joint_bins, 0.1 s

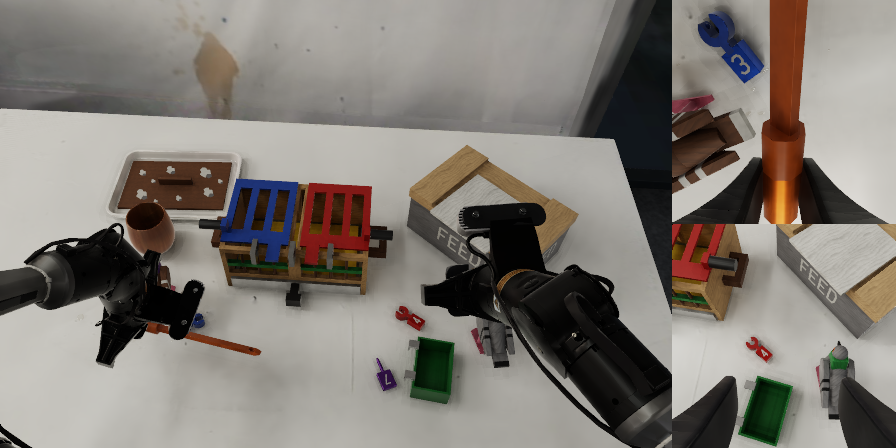R joints 26 53 -48 -18 52 29, 240 -207 256, 65 10 -76, 16 -99 0, 55. L joints -27 84 -40 20 45 62, 250 253 81, 22 20 -96, -97 18 -18, 19. Camera -152 -69 821, 63 5 -77, 8 -100 0

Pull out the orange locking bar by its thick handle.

128 128 128 128 128 128 142 126 132 129 126 128 128 0
